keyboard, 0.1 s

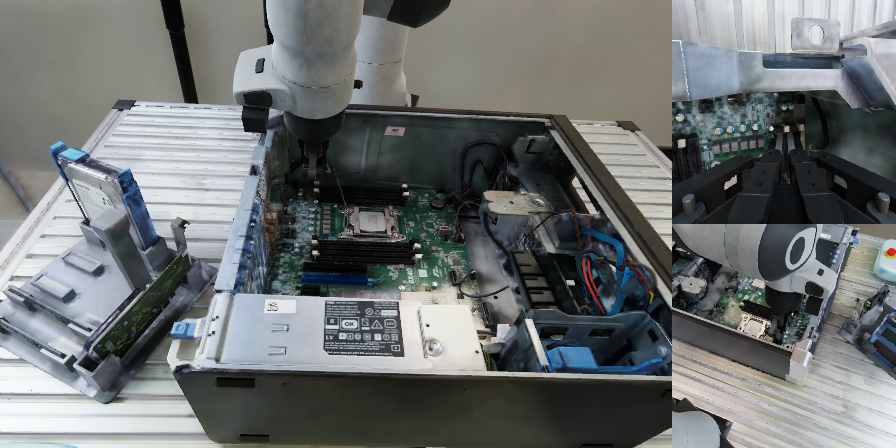R -14 360 484, 0 95 32, 0 -32 95, 1. Camera 459, 4 70 71, 100 -5 0

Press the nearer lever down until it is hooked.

> x1
